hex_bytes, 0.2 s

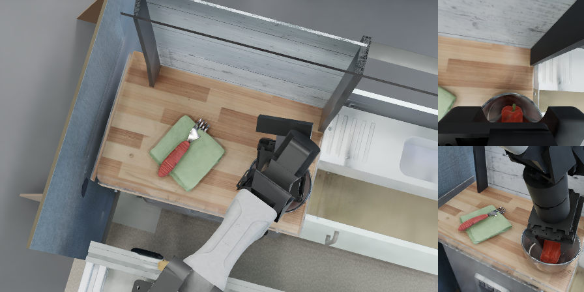R 118 1397 186, 20 90 39, 97 -13 -19, 35. Camera 1422, 0 98 18, 100 0 0

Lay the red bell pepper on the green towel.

8608277B27F78137FEFFF
